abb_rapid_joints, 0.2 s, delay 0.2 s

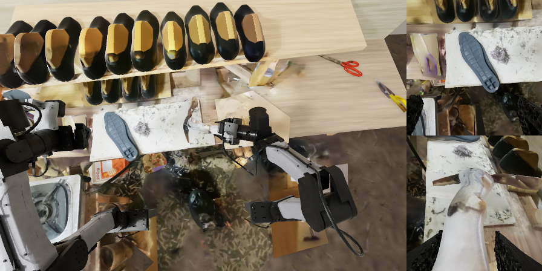R joints 16 91 40 12 -45 -55, 330 -91 108, 34 82 -46, 91 -16 37, 48. L joints 13 76 99 -84 7 11, 273 353 316, 49 0 -87, -1 -100 -1, 94. Camera 67 -20 878, 30 -2 -96, -6 -100 0
T_ROB_R: MoveAbsJ [16.2,91.2,40.4,11.5,-44.7,-54.6], vmax, fine, tool0;
T_ROB_R: g_MoveTo 48.3;
T_ROB_L: MoveAbsJ [12.6,75.9,99.3,-84.2,6.5,11.3], vmax, fine, tool0;
T_ROB_L: g_MoveTo 94.0;

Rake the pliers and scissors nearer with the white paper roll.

T_ROB_R: MoveAbsJ [16.1,89.2,40.7,18.2,-45.5,-54.5], vmax, fine, tool0;
T_ROB_R: g_MoveTo 4.9;
